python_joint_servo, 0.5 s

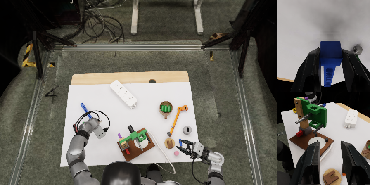R joints 6 -66 20 27 68 -41 78, 193 -239 219, 44 86 -24, 89 -45 0, 27. L joints -64 42 -79 50 46 -23 -39, 349 222 58, 26 17 -95, -57 82 -1, 26. Camera 65 -42 1196, 38 0 -92, -3 -100 -1
right.servo_j([0.104, -1.148, 0.347, 0.470, 1.191, -0.709, 1.358])
right.gripper.move(0.027)
left.servo_j([-1.122, 0.734, -1.378, 0.880, 0.800, -0.401, -0.684])
left.gripper.move(0.026)

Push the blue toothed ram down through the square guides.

right.gripper.move(0.028)
left.servo_j([-1.231, 1.144, -1.149, 0.297, 0.442, -0.326, -1.086])
left.gripper.move(0.000)
